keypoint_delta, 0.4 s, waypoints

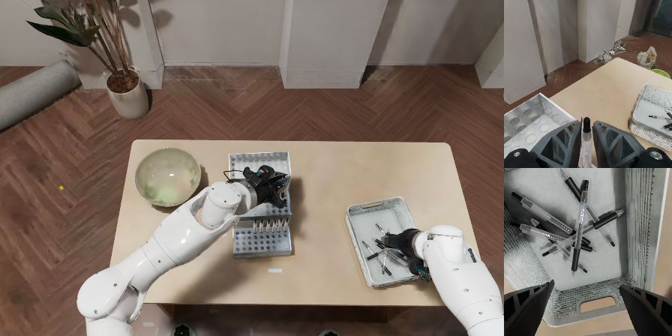R 432 1172 428, -11 91 41, -99 -13 2, 64. L 91 1010 544, 66 49 57, 67 -4 -74, 9. Camera 1300, 0 87 50, 100 0 0

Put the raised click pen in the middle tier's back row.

R490502516529507463517517484 L498500504488502514500500500
